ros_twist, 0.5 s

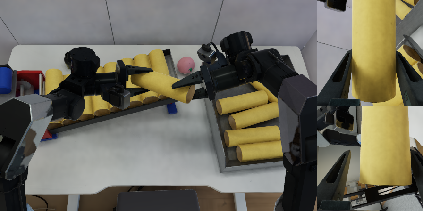R 344 -70 271, -14 94 -30, 8 -29 -95, 75. L 398 17 246, 22 -95 -21, -50 7 -87, 54. Camera -7 3 863, 47 -2 -88, -2 -100 1

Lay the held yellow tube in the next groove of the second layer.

right_twist: {linear: {x: 0.056, y: -0.108, z: -0.005}, angular: {x: -0.07, y: -0.16, z: -0.04}}
right_gripper: {position: 0.076}
left_twist: {linear: {x: 0.002, y: 0.056, z: -0.016}, angular: {x: -0.06, y: 0.18, z: 0.34}}
left_gripper: {position: 0.041}
